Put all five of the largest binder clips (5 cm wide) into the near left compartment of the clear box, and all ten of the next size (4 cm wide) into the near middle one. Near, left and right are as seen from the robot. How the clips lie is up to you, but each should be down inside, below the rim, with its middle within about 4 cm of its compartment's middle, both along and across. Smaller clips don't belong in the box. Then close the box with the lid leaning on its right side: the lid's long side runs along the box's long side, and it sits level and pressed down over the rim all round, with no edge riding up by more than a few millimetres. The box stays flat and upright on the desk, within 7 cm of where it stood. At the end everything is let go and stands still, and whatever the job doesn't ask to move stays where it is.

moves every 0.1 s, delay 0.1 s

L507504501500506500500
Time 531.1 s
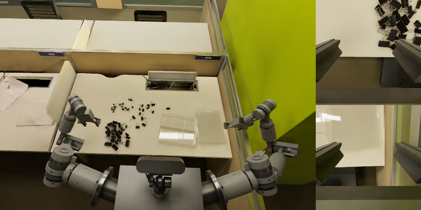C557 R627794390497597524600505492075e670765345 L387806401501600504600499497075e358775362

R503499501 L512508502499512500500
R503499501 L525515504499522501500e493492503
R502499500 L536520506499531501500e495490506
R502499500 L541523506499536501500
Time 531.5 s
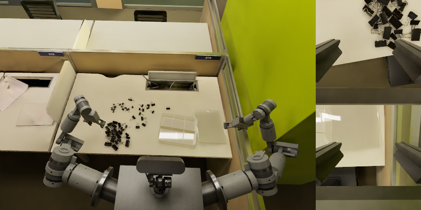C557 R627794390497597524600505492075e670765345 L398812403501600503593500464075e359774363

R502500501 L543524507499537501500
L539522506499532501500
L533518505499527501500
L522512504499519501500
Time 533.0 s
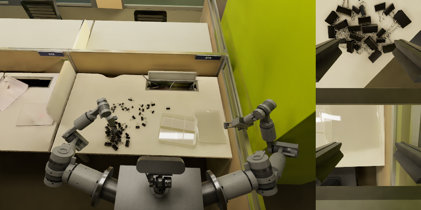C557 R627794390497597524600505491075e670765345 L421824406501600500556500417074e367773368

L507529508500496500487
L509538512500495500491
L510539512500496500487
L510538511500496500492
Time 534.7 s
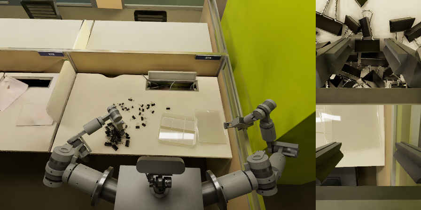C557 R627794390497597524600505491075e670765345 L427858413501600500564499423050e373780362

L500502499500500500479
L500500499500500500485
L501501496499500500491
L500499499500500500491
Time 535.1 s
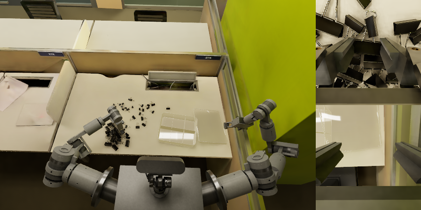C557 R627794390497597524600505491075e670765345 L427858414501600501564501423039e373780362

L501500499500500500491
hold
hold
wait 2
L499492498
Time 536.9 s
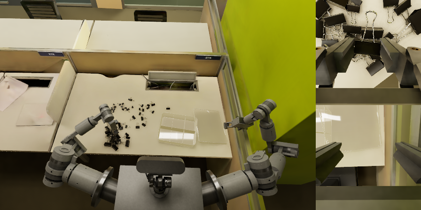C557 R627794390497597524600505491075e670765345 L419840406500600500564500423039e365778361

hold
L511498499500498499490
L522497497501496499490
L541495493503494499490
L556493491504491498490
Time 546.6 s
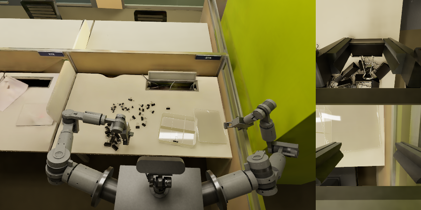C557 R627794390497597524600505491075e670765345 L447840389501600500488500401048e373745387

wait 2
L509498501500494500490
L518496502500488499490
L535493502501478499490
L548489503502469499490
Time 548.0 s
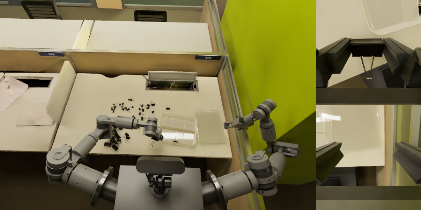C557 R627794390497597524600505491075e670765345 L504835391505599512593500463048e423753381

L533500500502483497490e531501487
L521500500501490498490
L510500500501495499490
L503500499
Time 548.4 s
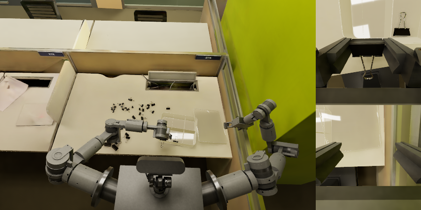C557 R627794390497597524600505491075e670765345 L513835391506599515598497481048e434753376

L500500500
hold
hold
L502498510502500500507
L503496520504500500500
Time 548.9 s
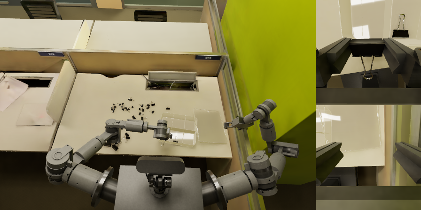C557 R627794390497597524600505491075e670765345 L514834392506598516598497481048e435753376

L505493536507500500500
L507492547509500500500
L506494542508500500500
L505496534507500500500e508486502
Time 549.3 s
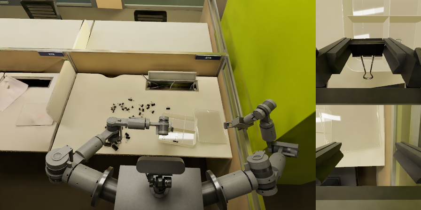C557 R627794390497597524600505491075e670765345 L517832409506596527598499481048e437749377

L503509519504500500500e506494500
L501521508
L501529502
L501531500
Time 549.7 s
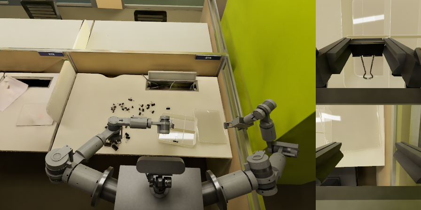C557 R627794390497597524600505491075e670765345 L518839415507595531598499481048e439749376

L500531499
L500530500
L500523502e508503493
L500518504e508499495
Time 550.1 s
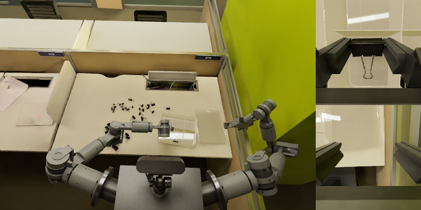C557 R627794390497597524600505491075e670765345 L518851415506595531598500480048e441753372

L501508503500500500514
L501501500500500500508
L500500500500500500505
hold
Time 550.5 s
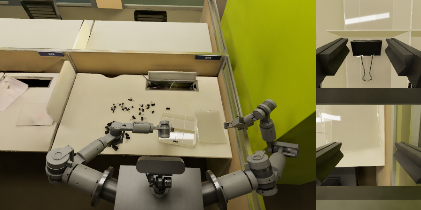C557 R627794390497597524600505491075e670765345 L518853416506595531598500481057e442753371

hold
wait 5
L500489499
L500479498
L499466499
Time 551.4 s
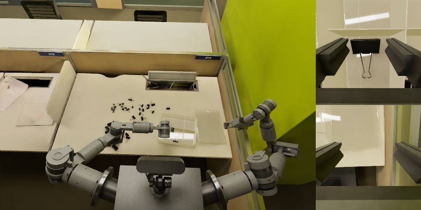C557 R627794390497597524600505491075e670765345 L519849415507595531598500480056e440751374

L497456501
L489466503499507501500
L480481504499514502500
L466492507498527502500
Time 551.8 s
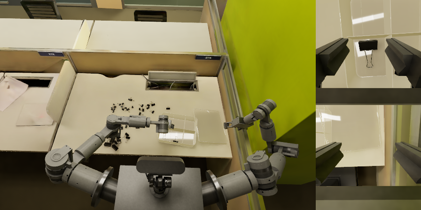C557 R627794390497597524600505491075e670765345 L514835416509595530595501470056e430746381

L453500510497538503500
L448502510497540504500
L447502511497540504500
L448502511497540503500
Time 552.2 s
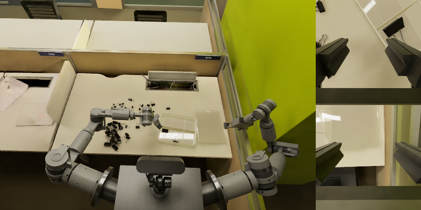C557 R627794390497597524600505491075e670765345 L494836421517597517558505418056e407743390

L446502511497540503500
L446502510497540504500
L449502509497541504500
L448502510499541504500
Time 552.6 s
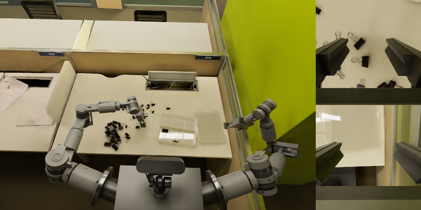C557 R627794390497597524600505491075e670765345 L472837425517599501494502400056e390739392

L449501509500540504500e479500497
L448501510502540504500e477502496
L449502509503541503500
L448503509504541503500
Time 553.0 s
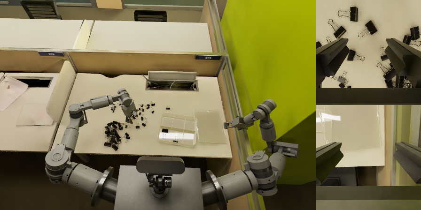C557 R627794390497597524600505491075e670765345 L451837431511599496434504425056e380737392

L448502510504541503500
L447502511504540503500
L448502510504541503500
L452503509503537503500
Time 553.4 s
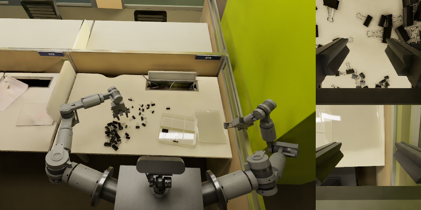C557 R627794390497597524600505491075e670765345 L428838436504600498402503481056e370736390

L458504508503532503500e478504490
L471514505502519502495e486511491
L482525501501508501495
L492523501500504500500
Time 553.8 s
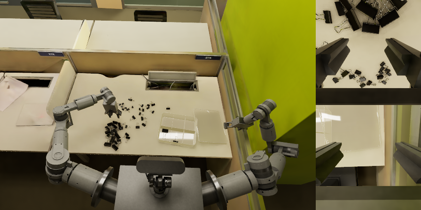C557 R627794390497597524600505491075e670765345 L416844438501600500401501514051e363737387

L498520500
L500511500
L500503500
hold
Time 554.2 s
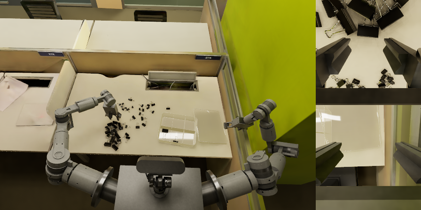C557 R627794390497597524600505491075e670765345 L415849438501600500401501514051e364741387

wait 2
L499508502500495501500
L498515504500491501500
L500520502500495500500
L500523500
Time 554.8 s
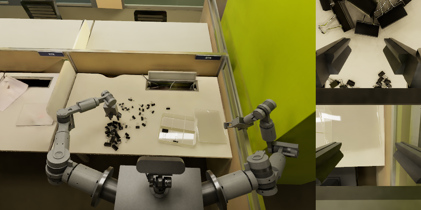C557 R627794390497597524600505491075e670765345 L414854440500600500400500506051e366743386

L501516495
L501508491
L500504495500500500478
L499501499500500500478
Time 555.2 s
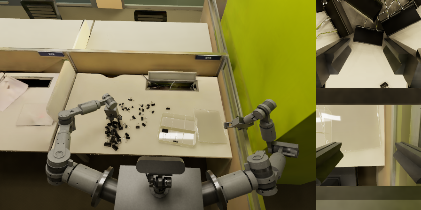C557 R627794390497597524600505491075e670765345 L415859437500600500400500507044e367745386

L500500500500500500485
L500500500500500500490
L500500500500500500490
L500500500500500500490
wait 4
L501497506
L502494512
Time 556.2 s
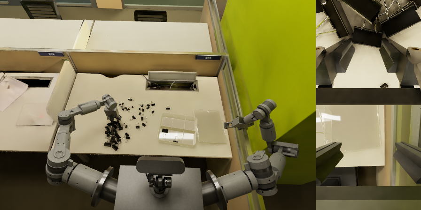C557 R627794390497597524600505491075e670765345 L414859438500600500400500507039e368745386

L503493518
L505494521
L504487514
L503479506
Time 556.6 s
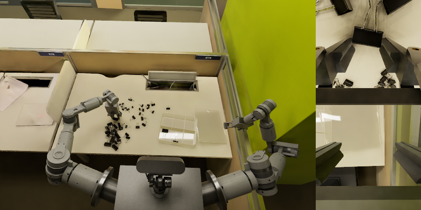C557 R627794390497597524600505491075e670765345 L416855446500600500400500507039e372743388

L501471503
L500465501
L500472501
L499482501
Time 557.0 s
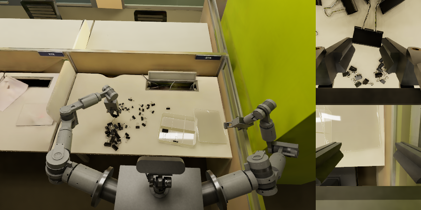C557 R627794390497597524600505491075e670765345 L416843447500600500400500507039e371738389

L500492501
L500498501
hold
hold
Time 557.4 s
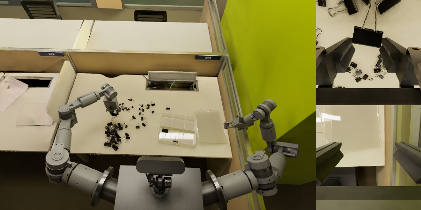C557 R627794390497597524600505491075e670765345 L416841446499600500400499507039e370736390

L510498497500496499490
L520497493501492499490
L537495487501487498490
L551493482501482497490
L558492481501479497490
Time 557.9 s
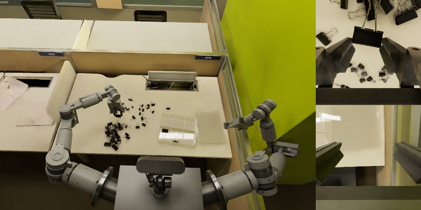C557 R627794390497597524600505491075e670765345 L430839440503600501401503484039e373737390

L561491480501479496490
L561492479501479496490e526512502
L561493479501479497490e531514501
L562495479501479495490
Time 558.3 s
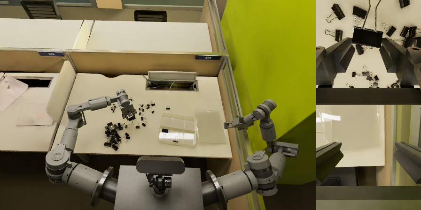C557 R627794390497597524600505491075e670765345 L457835431508600505413509451039e384740391

L563496478501480494490
L562498478500481493490
L563499478500481492490
L562500478500481492490
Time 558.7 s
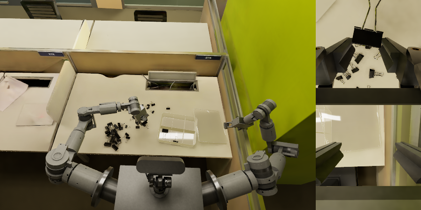C557 R627794390497597524600505491075e670765345 L482834421515598508435516426039e398746390

L562501478500481492490e535520489
L563501478500481491490e538522486
L562501478500481491490
L554501480500483493490
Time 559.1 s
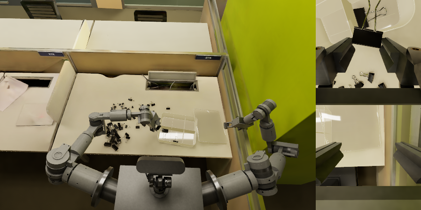C557 R627794390497597524600505491075e670765345 L509834411525596514464523410039e412752385

L548501482501486494490
L535501487500490496490
L522500491500494497490
L511500496500497498490
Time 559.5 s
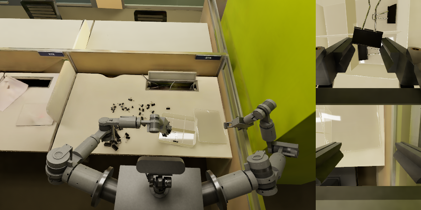C557 R627794390497597524600505491075e670765345 L524834405529594519482525405039e423756380

L503500499
hold
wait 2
L509501501500499503507
L517502503500497506500
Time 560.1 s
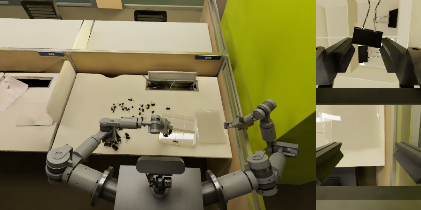C557 R627794390497597524600505491075e670765345 L526835405527594519483524405039e429754378

L523503503501496507500
L525505502501496507500
L517514500500498504500
L507523501e513498492
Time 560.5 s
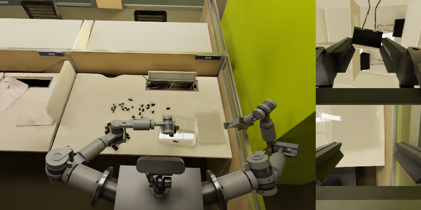C557 R627794390497597524600505491075e670765345 L536837406519596521485524404039e444750372

L502528499e504503495
L499529499
L497522500
L495516500
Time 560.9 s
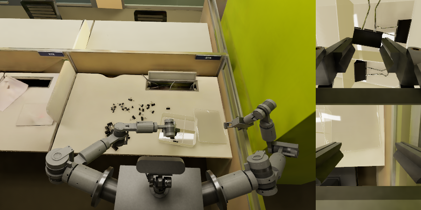C557 R627794390497597524600505491075e670765345 L534849405518596521485523404040e447751368

L497509500500500500514
L499502500500500500508
L500500500500501500505e499496503
hold
